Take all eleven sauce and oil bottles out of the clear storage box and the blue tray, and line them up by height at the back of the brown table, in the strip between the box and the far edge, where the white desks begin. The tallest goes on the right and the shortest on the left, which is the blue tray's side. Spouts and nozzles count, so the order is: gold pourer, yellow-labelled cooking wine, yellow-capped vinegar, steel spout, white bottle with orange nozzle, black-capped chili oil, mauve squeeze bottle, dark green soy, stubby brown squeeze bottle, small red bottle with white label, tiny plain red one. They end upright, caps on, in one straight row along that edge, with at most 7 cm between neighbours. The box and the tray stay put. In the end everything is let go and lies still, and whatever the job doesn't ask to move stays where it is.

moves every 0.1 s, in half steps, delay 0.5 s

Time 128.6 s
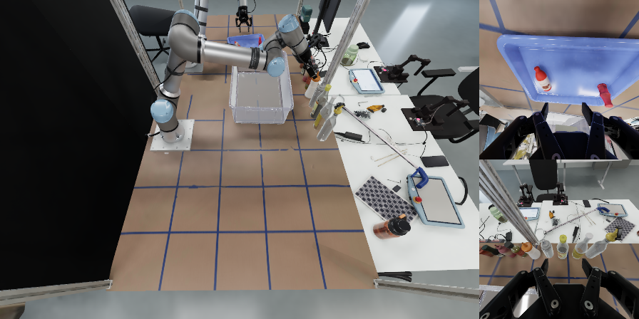C560 R601666477564577500501499400075 L507723692508577437597508522071

L493506500
L497504500
hold
hold
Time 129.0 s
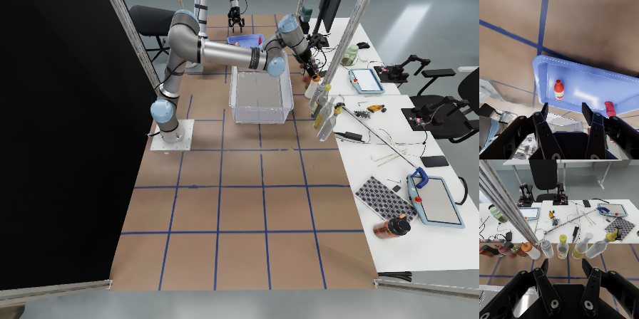C560 R601666477564577500501499400075 L494727698510575435593517534071

L497508492500500500483
L494516485500500500483
L493536466500498500483
L491554450
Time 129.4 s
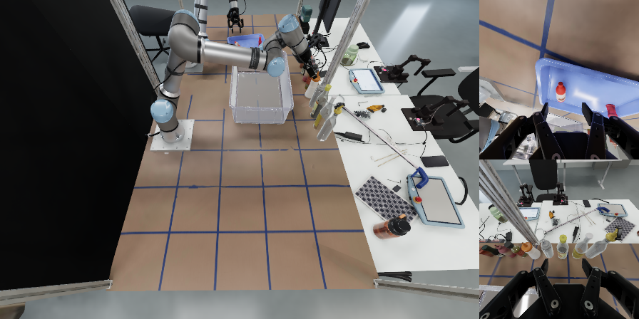C560 R601666477564577500501499400075 L493727698510575435592517534071

L497566438500496500490
L503574432
L508570435
L510564441
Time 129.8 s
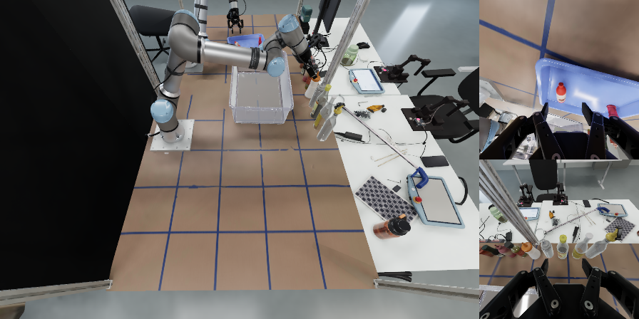C560 R601666477564577500501499400075 L492729697510575435592517534065

L509550454
L506540464
L505526477
L504516485
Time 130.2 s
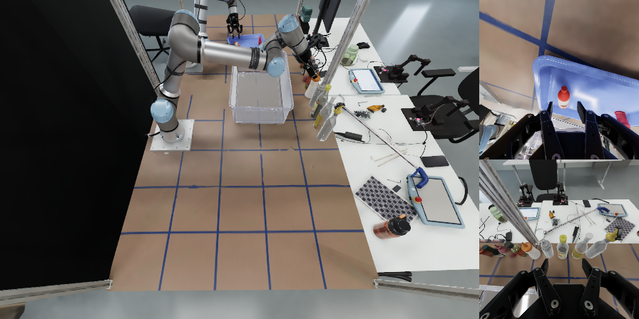C560 R601666477564577500501499400075 L492737690511575435592517536054

L503510490
L501506494
L502504496
hold
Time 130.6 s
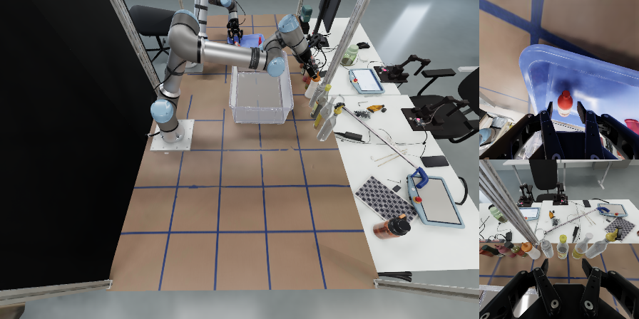C560 R601666477564577500501499400075 L493742686511575435592517536054

hold
hold
hold
hold
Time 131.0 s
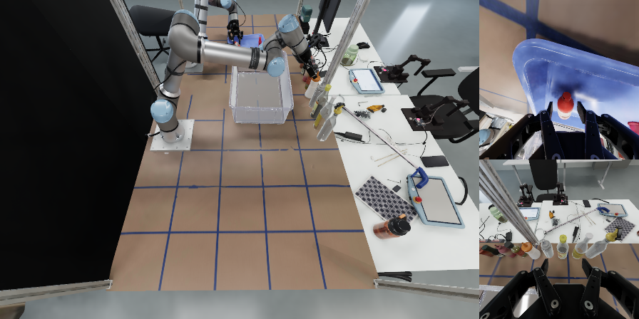C560 R601666477564577500501499400075 L493743684511575435592517536054

hold
L498498501500498500460
L500498503500498500460
L500498503500498500460
L500498503
L498498501500500500460
L498498501500500500468
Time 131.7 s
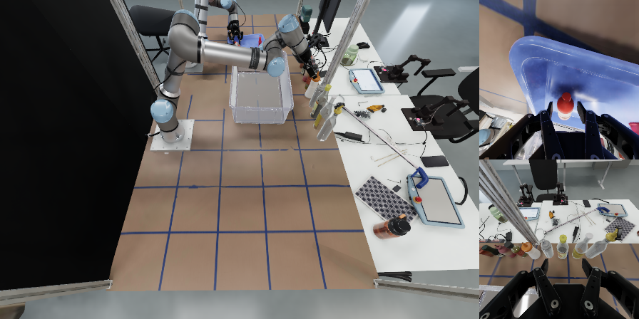C560 R601666477564577500501499400075 L493744684511575435592517536054

L498498501500500500469
L500498500500500500469
L500500500500500500469
hold
